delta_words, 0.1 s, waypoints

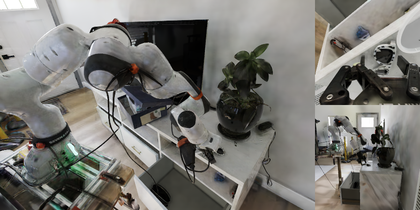R 215 648 543, 39 89 26, -17 -21 96, 69. Camera 1168, -4 52 85, 100 9 0

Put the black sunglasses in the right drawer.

R left 3 up 1 away 1 tipaway 0 close 41
